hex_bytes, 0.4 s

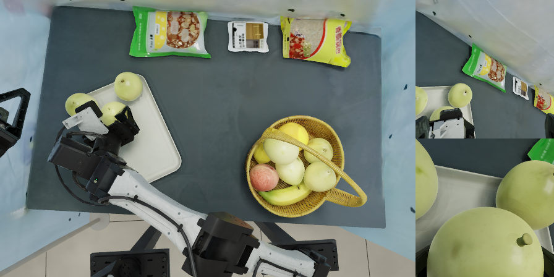R -230 653 122, -9 63 77, 87 -34 37, 77. L -296 378 86, 23 53 82, 78 -60 17, 92. Camera 711, 2 99 10, 100 -2 0

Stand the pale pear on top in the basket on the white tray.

7E57F281580080080045D8008008008008008000D5
